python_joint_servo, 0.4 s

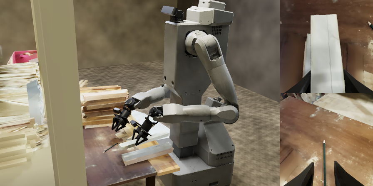R joints 3 -5 28 96 1 -34 6, 544 75 118, 70 47 -54, 56 -83 1, 29. L joints -17 26 -13 -114 48 42 -39, 466 257 108, 65 8 -75, 13 -99 0, 44. Camera 946 1710 979, -31 -89 -34, -94 33 0
right.servo_j([0.046, -0.085, 0.491, 1.676, 0.017, -0.599, 0.111])
right.gripper.move(0.029)
left.servo_j([-0.292, 0.457, -0.226, -1.987, 0.842, 0.730, -0.677])
left.gripper.move(0.044)

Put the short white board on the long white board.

right.servo_j([0.059, -0.086, 0.478, 1.708, 0.017, -0.619, 0.105])
right.gripper.move(0.071)
left.servo_j([-0.303, 0.493, -0.225, -1.966, 0.837, 0.690, -0.628])
left.gripper.move(0.000)
